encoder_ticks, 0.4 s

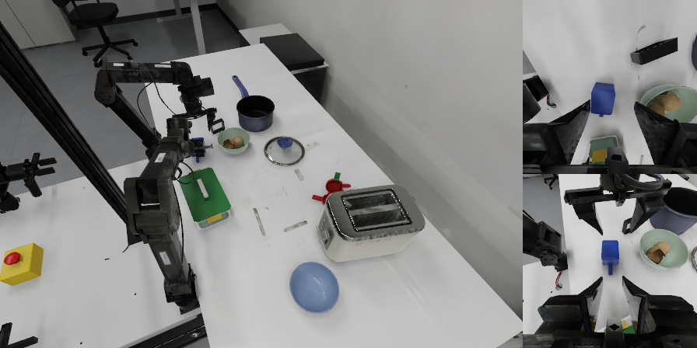R joints 73 100 78 -24 3 -2, 149 152 109, 23 64 -73, 95 -30 3, 31. L joints -4 73 62 -77 3 -84, 202 274 89, 1 -6 -100, 99 -17 2, 74. Camera 123 -568 798, 24 58 -78, 92 -39 0
2883,3191,2932,1771,2081,2030,31,1999,2876,2757,1168,2086,1093,74

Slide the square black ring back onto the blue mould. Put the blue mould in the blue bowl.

2876,3289,2917,1852,2067,2034,30,2154,2988,2858,1163,2149,1154,76
